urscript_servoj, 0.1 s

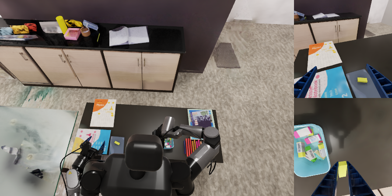R joints -75 -65 82 -119 109 -62 -14, 335 -123 107, 11 16 -98, -2 99 15, 18. L joints 53 13 27 -134 -68 -42 -9, 247 312 206, 93 -27 -26, -28 -96 1, 101. Camera -110 -42 1379, 53 1 -85, 5 -100 1
servoj([-1.3043, -1.1327, 1.4266, -2.0785, 1.8946, -1.0906, -0.2421]) # right
rq_move(210) # right
servoj([0.9173, 0.2262, 0.4667, -2.3398, -1.1844, -0.7374, -0.1639]) # left
rq_move(0) # left

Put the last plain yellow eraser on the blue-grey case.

servoj([-1.2700, -0.9264, 1.4460, -1.9950, 1.9882, -1.0400, -0.1907]) # right
rq_move(248) # right
